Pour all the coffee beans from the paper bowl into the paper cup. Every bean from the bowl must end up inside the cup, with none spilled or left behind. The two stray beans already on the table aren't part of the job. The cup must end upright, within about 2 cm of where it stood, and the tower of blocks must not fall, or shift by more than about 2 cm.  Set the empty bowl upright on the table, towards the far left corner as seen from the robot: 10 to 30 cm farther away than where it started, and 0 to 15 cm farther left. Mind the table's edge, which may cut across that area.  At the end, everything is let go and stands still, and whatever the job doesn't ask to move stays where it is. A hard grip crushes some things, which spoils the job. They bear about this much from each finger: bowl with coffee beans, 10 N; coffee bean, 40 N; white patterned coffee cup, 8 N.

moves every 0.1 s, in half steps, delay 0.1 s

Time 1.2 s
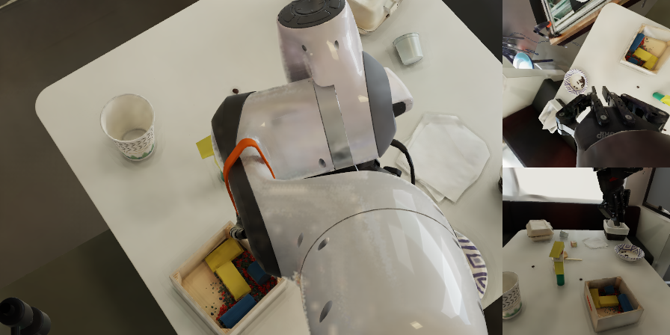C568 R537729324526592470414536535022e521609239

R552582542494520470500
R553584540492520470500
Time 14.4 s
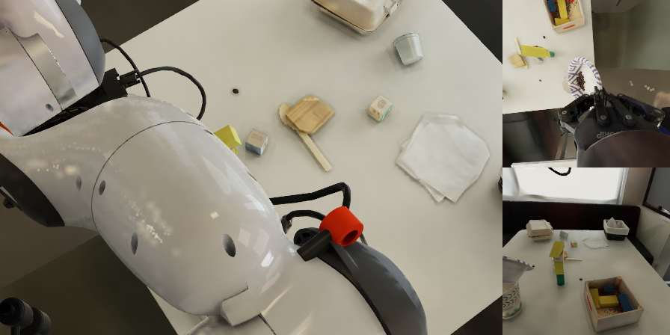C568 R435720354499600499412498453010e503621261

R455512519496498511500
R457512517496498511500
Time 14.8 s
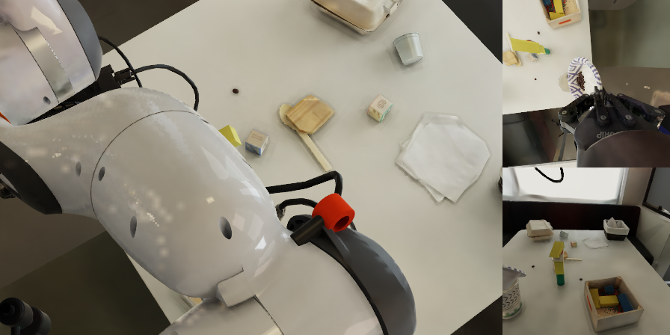C568 R432722356496600497412496453010e502624264

R462510516496500509500
R466506513496500509500
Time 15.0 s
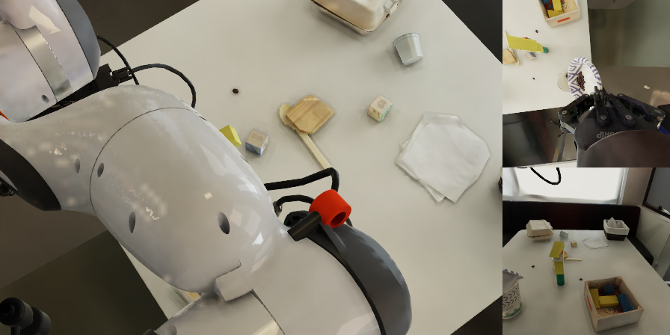C568 R431723357496600497412495453010e501624265

R471504510496500507500
R476502509496500507500
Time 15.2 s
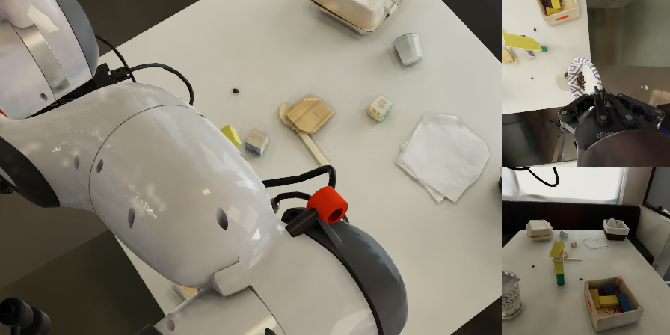C568 R430724357495600497412494453010e501625265

R476500505496498507500
R476500505496498507500
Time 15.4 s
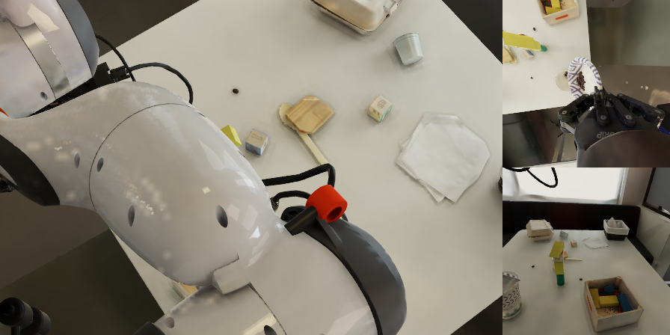C568 R430724358495600497412494453010e501625266

R479500504496498507500
R483500504
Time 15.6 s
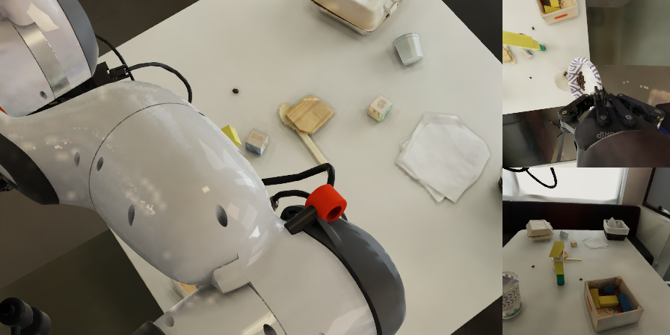C568 R429724358494600496412493453010e501626266

R489502504
R495500503
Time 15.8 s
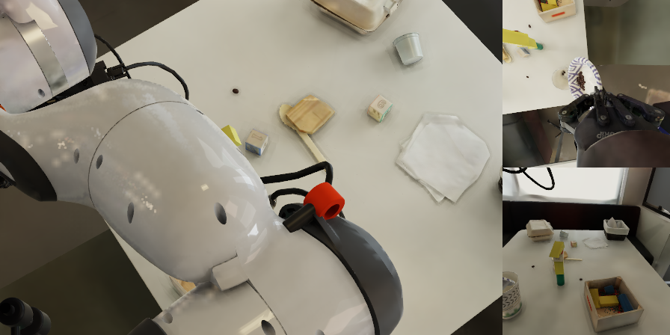C568 R427724358492600496413491452010e500626267

hold
hold
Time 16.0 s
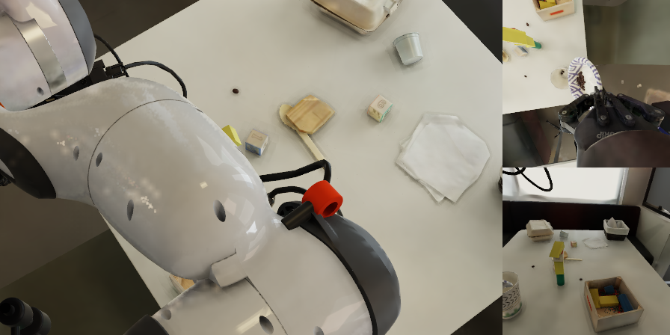C568 R426724358491600495413490452010e500627267

R504498499
R505500497
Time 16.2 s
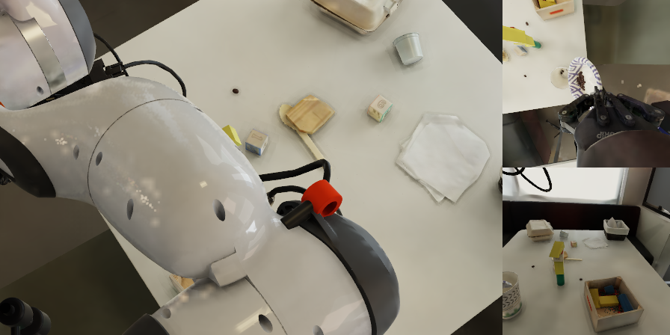C568 R426724358491599495413490452010e500627267

R505500497
R505500497
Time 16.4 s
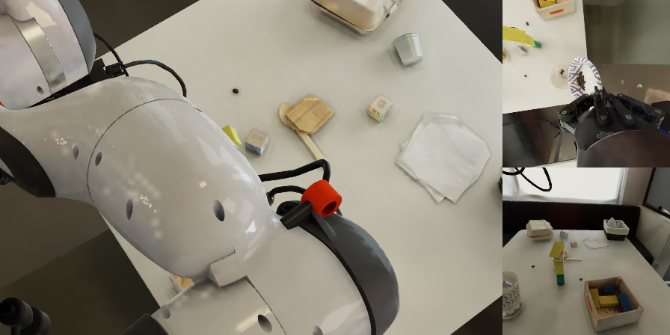C568 R426724359491600495413490452010e500627267

R505498497
R503498497
R503498497
R503498497
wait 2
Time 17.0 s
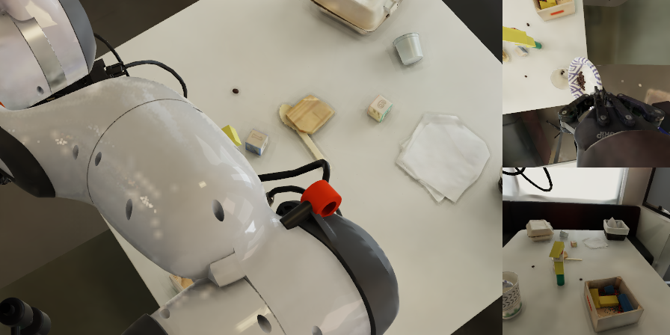C568 R427724358492600495413490452010e500627267

R508494502499500504500
R513492505496500509500
R528488512492500519500
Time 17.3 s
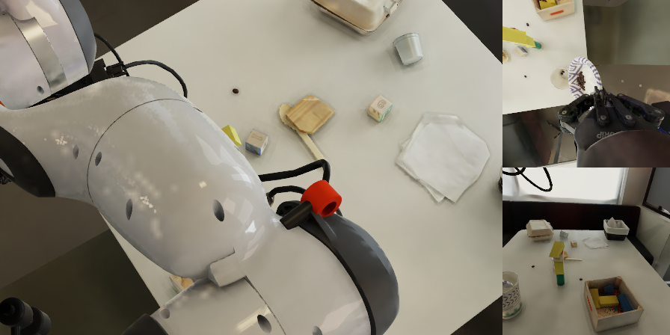C568 R426724358491599495413489452010e500627267

R544486522488500526500
R552486525487500530500
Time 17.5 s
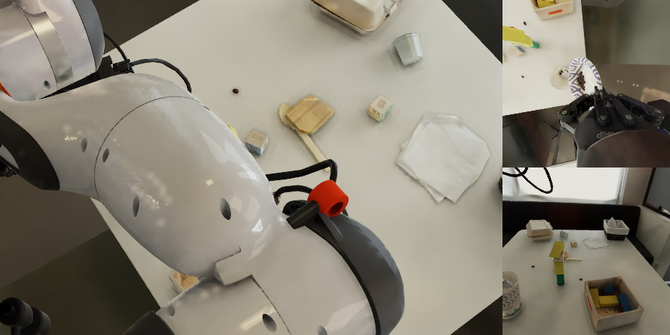C568 R428723359486599492413484452010e502627268

R552486523487498530500
R540488515488498526500
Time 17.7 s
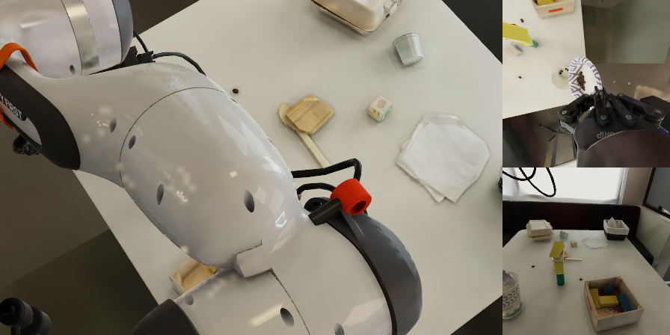C568 R432722362479597489415476453010e505627269

R527490508489498524500
R516494503489498522500
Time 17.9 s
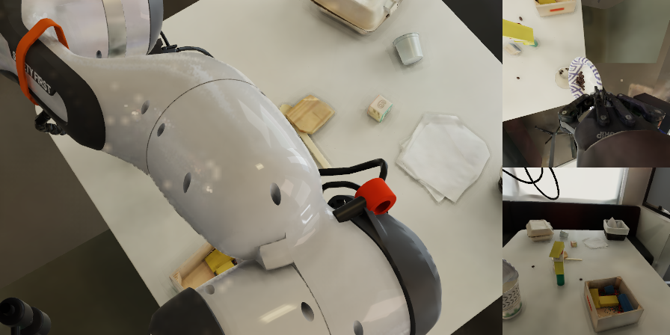C568 R436721364473595486417469454010e508627269

R511494504490500520500
R509498506490500518500
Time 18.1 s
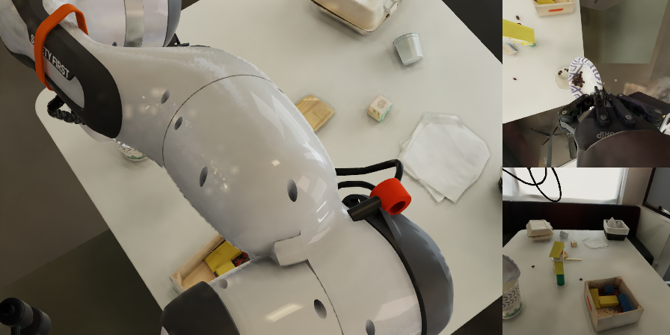C568 R438720364468593484419464454010e509627270

R510498510490500518500
R510498512490500520500
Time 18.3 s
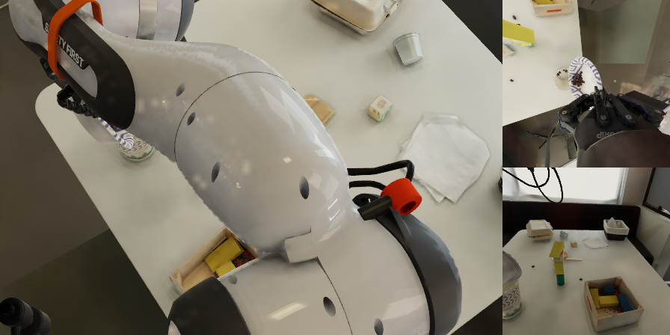C568 R439719364464592481420460455010e511627270

R509498516490500520500
R510498519490500520500
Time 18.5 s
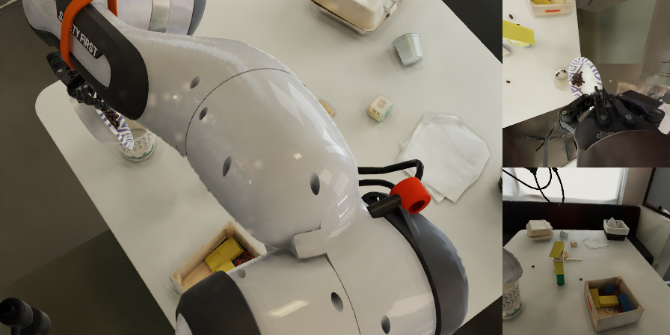C568 R440719364460589479422455456010e512627271

R510500519490500520500
R510500519490500520500
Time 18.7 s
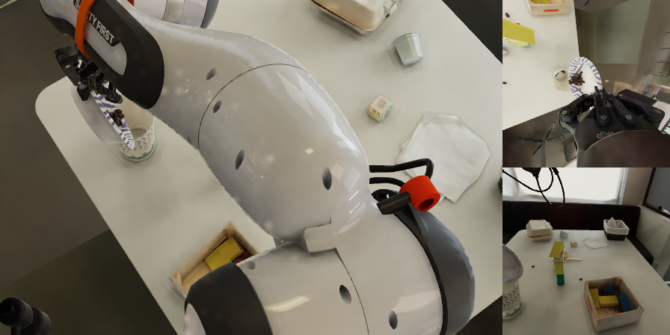C568 R442719365457587477424451457010e514628272

R510500519489502522500
R512500519489502522500
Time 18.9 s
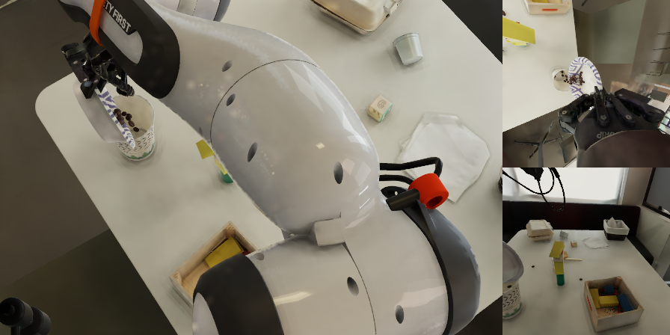C568 R443718365453585475426447458010e515629274

R512500519490502520500
R514500519490500520500
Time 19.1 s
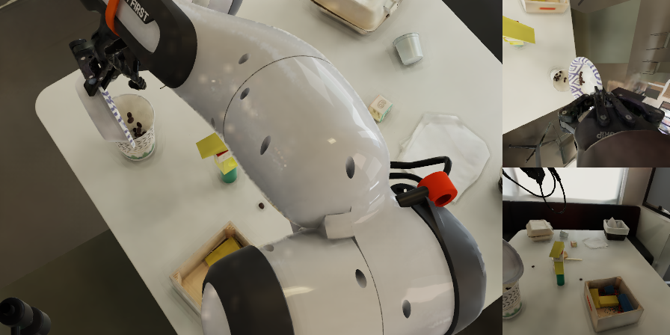C568 R444718366449582473429442460010e517630275

R512500519490500520500
R512500521489502522500
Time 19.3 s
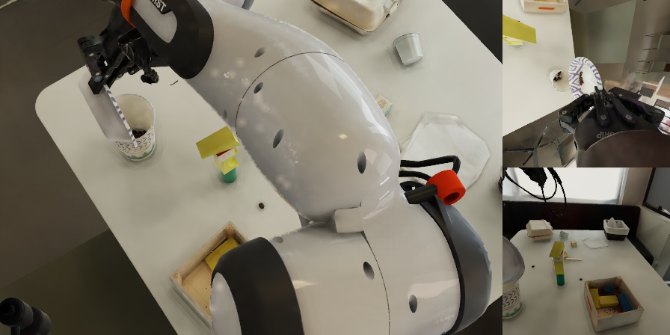C568 R445718367446579471431439461010e518632276

R514502521489502522500
R516502522489502524500
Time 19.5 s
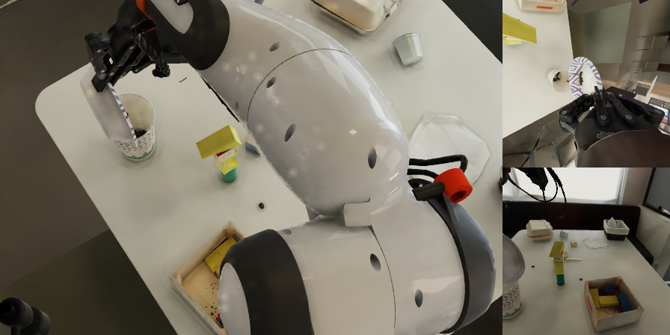C568 R446718367442576469434435463010e520633278

R518502522488502526500
R521504525486502528500
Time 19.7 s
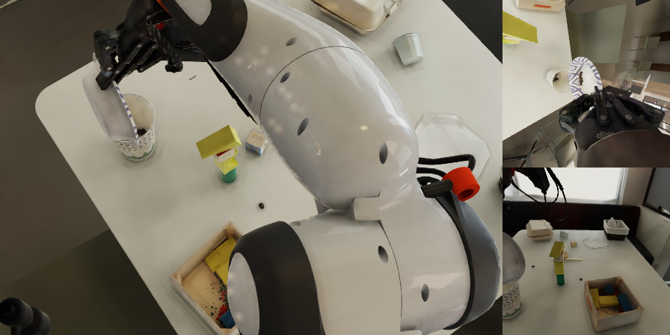C568 R448718368439572467438430464010e522635279

R523504527486502528500
R523506527485502530500
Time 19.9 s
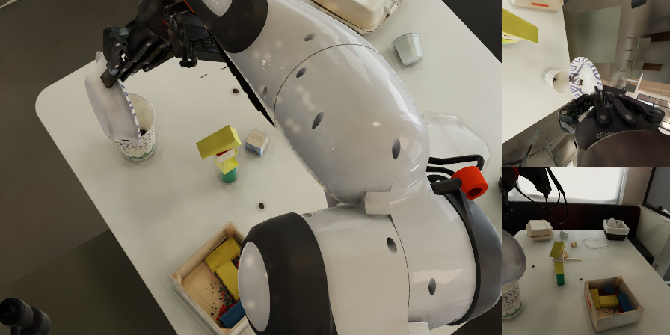C568 R450718369435567465442426467010e524638281

R521506527486502528500
R515506524489502522500
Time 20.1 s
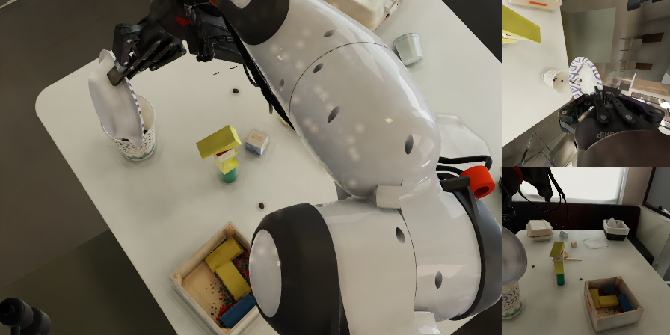C568 R452718370431562463447421469010e526641284

R513504523490502518500
R511502523492502519500
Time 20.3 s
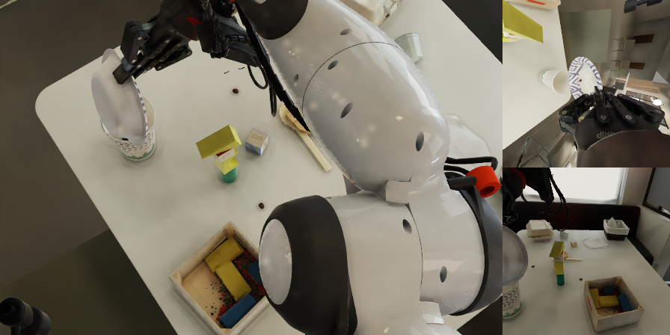C568 R453719371428557461451418471010e527644286

R512502521490502518500
R512502519492502517500
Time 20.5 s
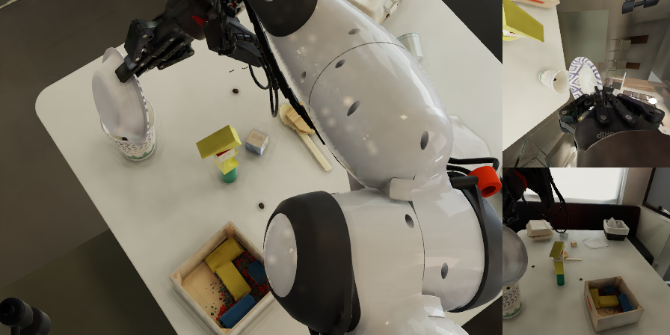C568 R454719371426554460454416473010e528646287

R512506519493504515500
R512506519493504515500
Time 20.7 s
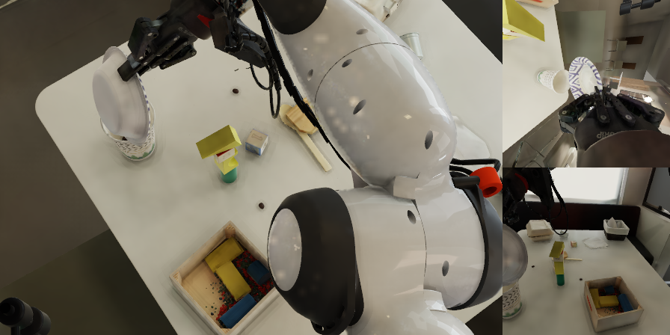C568 R454719372424551459456414474010e529649288

R511504517493502513500
R507502514496502509500
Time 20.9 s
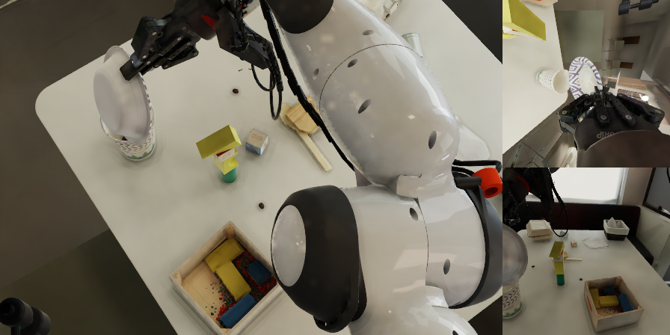C568 R455720372423548458459412475010e530650289

R505500513496502507500
R504500511497504505500
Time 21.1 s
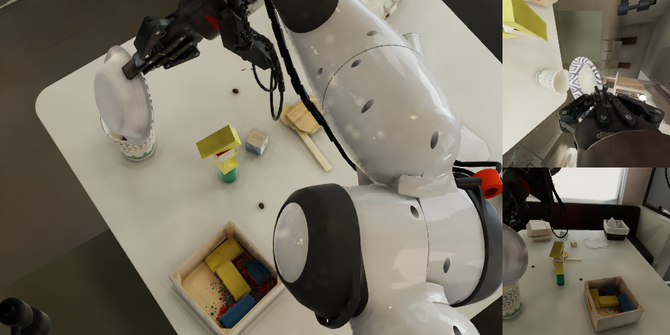C568 R455720373422547458460412476010e531652290

R504498511
R504500509
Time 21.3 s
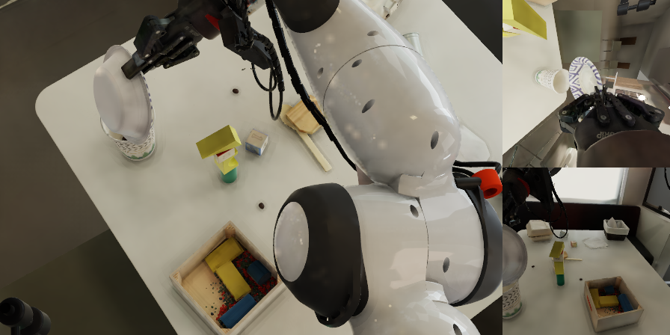C568 R455720373422546458461411476010e531652290

R504502509
R503502507
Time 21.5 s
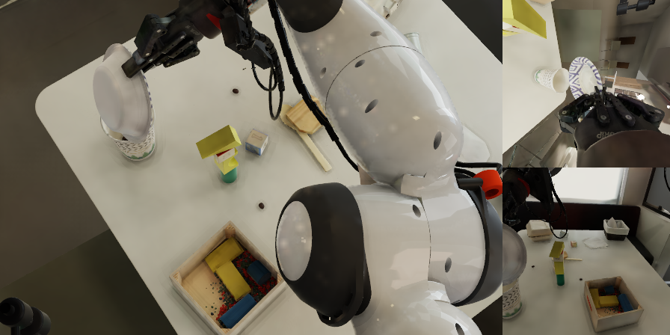C568 R456720373421545458462411476010e531653290

R501502504
hold
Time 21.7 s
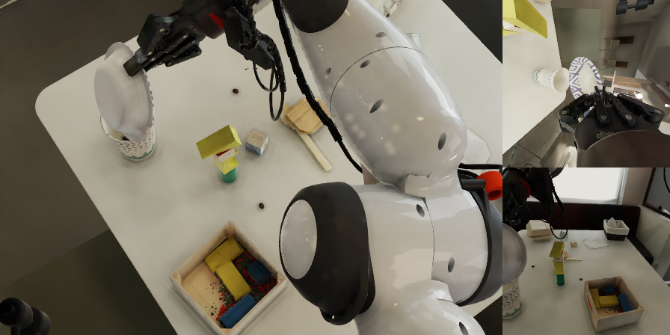C568 R456720374420544458463410477010e532654290

hold
hold
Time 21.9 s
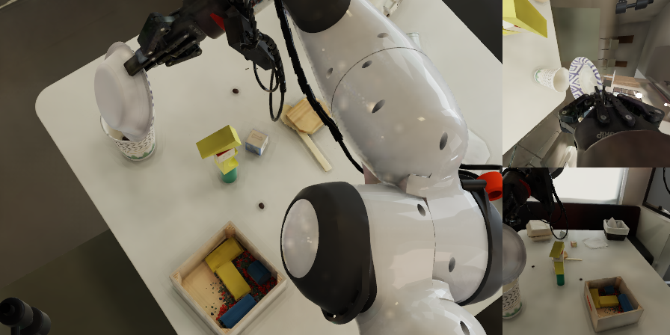C568 R456720374420543459463410478010e532654290

hold
hold
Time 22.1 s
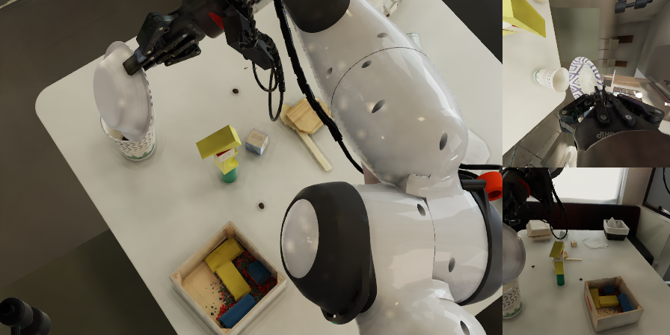C568 R456720374420543459463410478010e532654290

R502504498
R502504498
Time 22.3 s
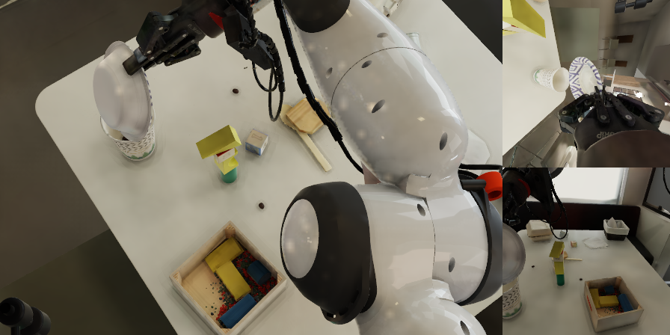C568 R456719374420543459462410478010e532654290

R509496506506498491500
R518488512510498484500
R532476521518498471500
R546466526525496460500
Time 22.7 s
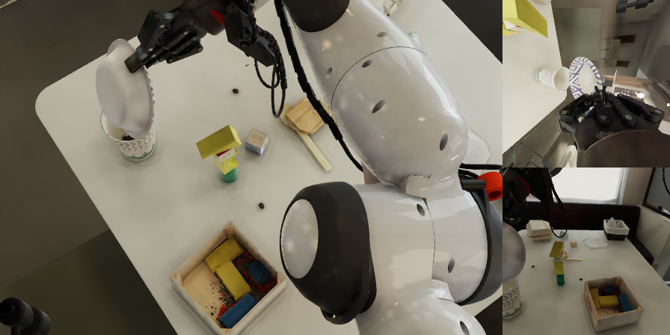C568 R457719375421546459460411476010e532653290

R556464524531496451500
R560466523534498448500
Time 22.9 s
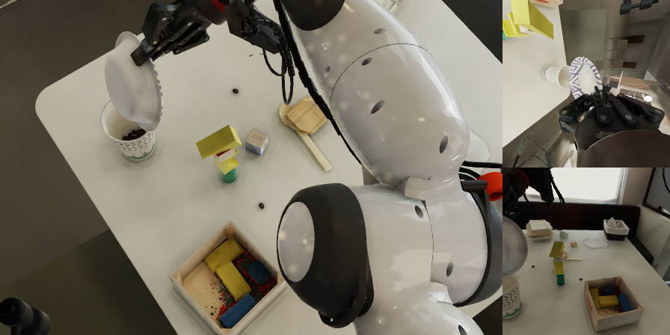C568 R460716377426555461453416471010e531651289

R564474518534498446500
R569482511534498448500
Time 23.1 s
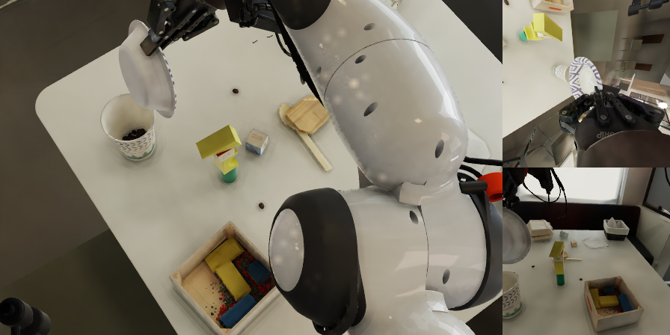C568 R464713380433566466444425464010e529647287

R574494499532498447500
R580502491532498447500
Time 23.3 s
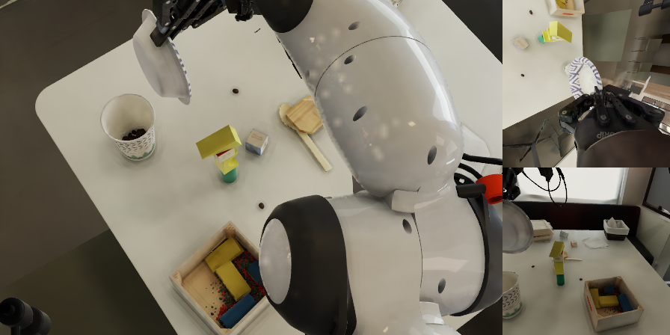C568 R468711382442576471436435458010e527642284

R584510481532498447500
R585514473532498447500
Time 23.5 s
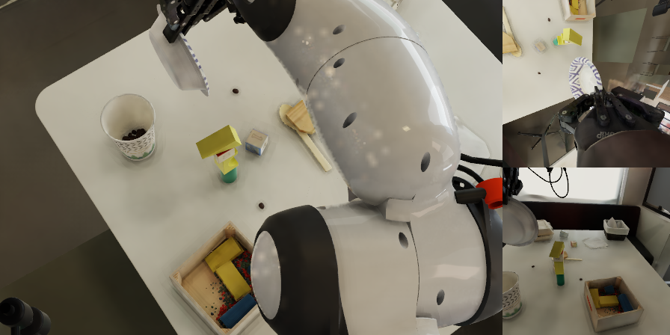C568 R473710383452584477429447454010e525637281

R590518464532496447500
R591522456532496447500
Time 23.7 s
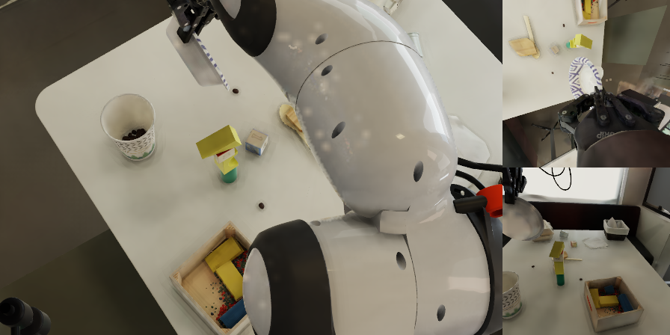C568 R478711383462591484424459450010e524632277

R595528449531496449500
R596534443531498449500
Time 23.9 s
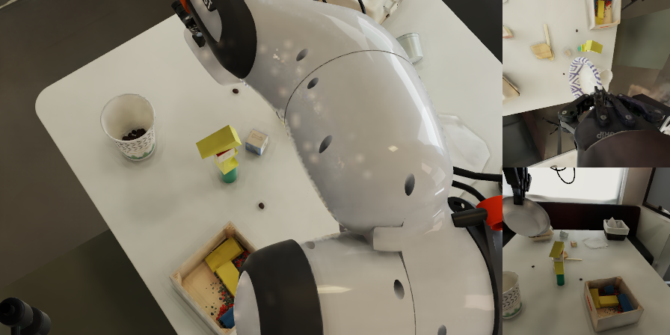C568 R484712382474596491420473446010e522627272

R597540437531498449500
R596544433531498449500
